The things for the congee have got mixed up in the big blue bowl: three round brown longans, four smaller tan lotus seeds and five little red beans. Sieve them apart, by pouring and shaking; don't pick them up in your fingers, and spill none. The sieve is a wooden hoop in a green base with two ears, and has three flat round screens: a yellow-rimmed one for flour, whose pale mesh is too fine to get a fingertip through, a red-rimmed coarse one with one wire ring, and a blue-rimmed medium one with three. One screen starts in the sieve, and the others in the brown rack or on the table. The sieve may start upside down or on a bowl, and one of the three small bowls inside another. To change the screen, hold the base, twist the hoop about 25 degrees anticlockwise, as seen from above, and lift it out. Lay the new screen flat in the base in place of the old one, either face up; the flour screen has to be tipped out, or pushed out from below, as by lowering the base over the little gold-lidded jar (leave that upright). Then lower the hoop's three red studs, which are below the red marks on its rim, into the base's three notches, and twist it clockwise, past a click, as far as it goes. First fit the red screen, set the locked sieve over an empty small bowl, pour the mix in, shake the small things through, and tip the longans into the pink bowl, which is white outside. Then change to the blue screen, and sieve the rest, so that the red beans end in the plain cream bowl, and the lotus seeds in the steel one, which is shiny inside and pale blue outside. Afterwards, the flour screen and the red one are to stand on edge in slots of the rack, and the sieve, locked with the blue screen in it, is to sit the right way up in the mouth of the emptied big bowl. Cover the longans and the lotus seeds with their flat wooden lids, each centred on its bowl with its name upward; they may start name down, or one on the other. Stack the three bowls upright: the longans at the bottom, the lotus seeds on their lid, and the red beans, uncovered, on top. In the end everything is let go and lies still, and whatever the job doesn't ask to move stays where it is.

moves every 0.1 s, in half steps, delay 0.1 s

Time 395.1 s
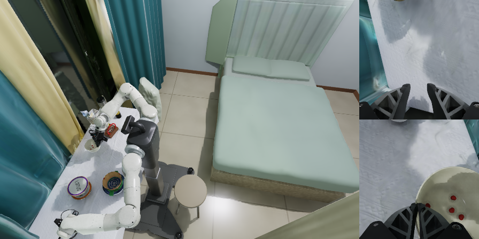C551 R331849456472586457407486533003e400759531 L323836306449585514579553468023e435777307

R498496502
R498496502
R498496502
R498496502
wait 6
R496498494e494500496
R483492481502494500499e481496483
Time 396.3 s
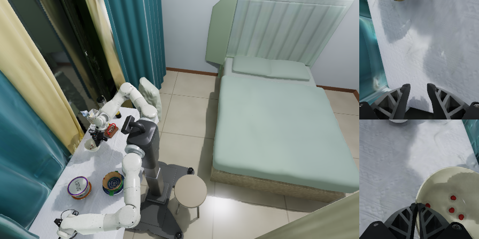C551 R331848456472586457407486533003e401759531 L323836306449585514579553468023e435777307

R468486457504486502499e460494464
R455476432504482504499e445492444
R452468404504478504499e437492427
R452460380504476504499e432492411
R462456360502474504499e433494397
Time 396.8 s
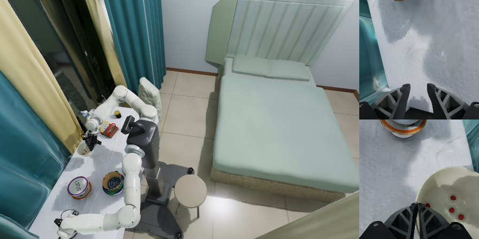C551 R322842440477587456403484519003e389757518 L323836306449585514579553468023e435777307

R475454343500472502499e441496389
R492454334498472500499e450500380
R510454331496474500499e463502382
R525456339496476498499e473506387
R535462354496478496499e483508395
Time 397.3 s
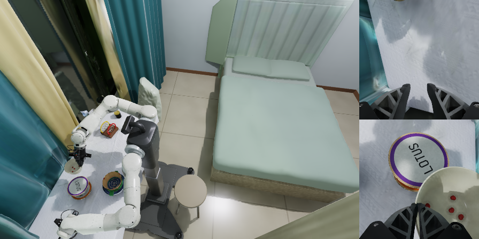C551 R321830400488586451401484495003e377756491 L323836306449585514579553468023e435777307

R538470378494482496499e492508412
R534478410496486496499e497506434
R522488447498492496499e500506458
R507496478e499504482
R500502496
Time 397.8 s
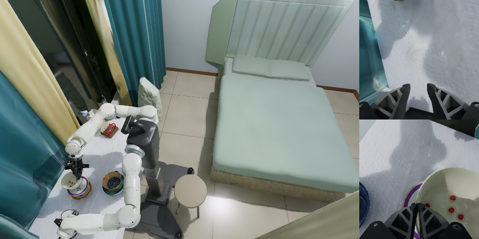C551 R328824377497585448402486483003e375757473 L323836306449585514579553468023e435777307

hold
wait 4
R500510500
R500518500
R502522500
R502522500498500502499
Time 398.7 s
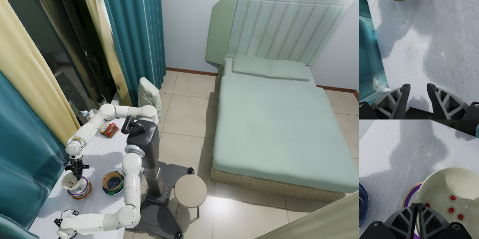C551 R328826376497585447402487483003e375758473 L323836306449585514579553468023e435777307

R502520500
R502518504
R500516504
R500514502
R500514502
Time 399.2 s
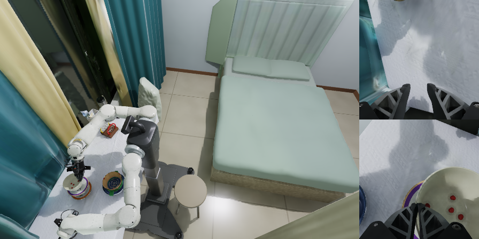C551 R329830376497585447402486483003e374761474 L323836306449585514579553468023e435777307

R500512502
R500512502
R500510502498500500499
R500510502
R500510502
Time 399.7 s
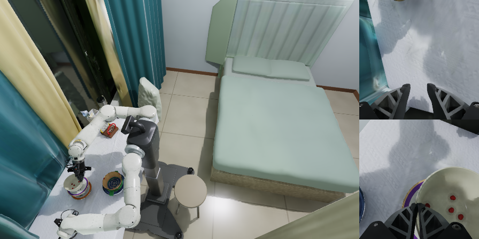C551 R329833376497584446402486484003e374762474 L323836306449585514579553468023e435777307

R500508502
R500506502
R500506502
R500508502
R500510502
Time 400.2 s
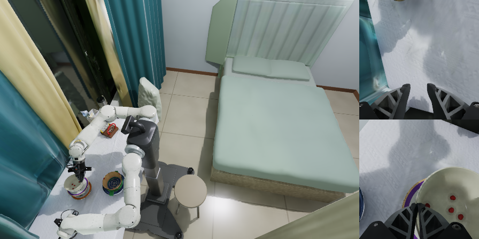C551 R329834376497584446402486484003e374763474 L323836306449585514579553468023e435777307

R500510502
R500510502
R500510502
R500508502
R500506502
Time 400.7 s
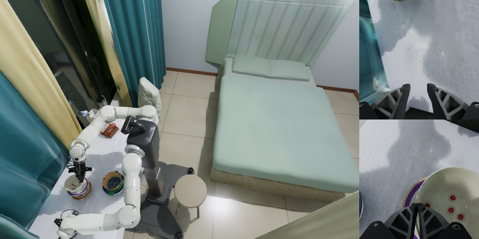C551 R329835376496584446402485484003e374764474 L323836306449585514579553468023e435777307

R500506502
R500506502
R502506502
R502506502
R502506502
R502506502
R502506502
R502506502
R500504502
R500504502
R500504502
R500504502
R502508504
R502510504
R500508504
R500508506
R500508506
